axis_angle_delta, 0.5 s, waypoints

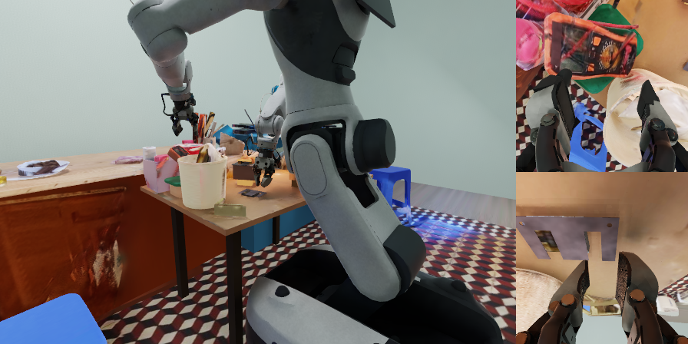R 184 34 52, 1 20 -98, -98 -20 -5, 26. L 436 199 256, 27 -30 -91, -76 -65 -1, 59. Camera -515 811 352, 66 -71 -23, -74 -68 0

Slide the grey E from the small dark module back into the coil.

right position: -0.6 0.0 -0.8; rotation: -0.07 -0.49 -0.87 1.1; gripper: 2.7
left position: 0.0 0.0 0.0; gripper: 6.0
